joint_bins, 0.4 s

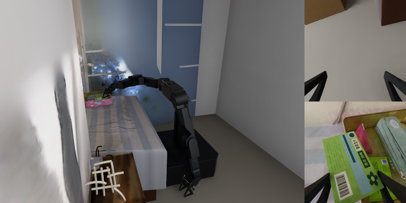R joints -84 57 84 -91 -83 -41 45, 706 -392 121, 74 -12 -66, -13 -99 4, 76. L joints -8 -19 7 1 -4 0 59, 156 455 -492, 79 20 -58, 0 -95 -32, 99. Torso joints 253. Base. Camera 717 1547 796, -25 -90 -37, -96 27 0

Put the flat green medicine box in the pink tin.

128 141 128 128 127 125 130 98 128 128 128 128 128 128 128 253 128 128 128 128
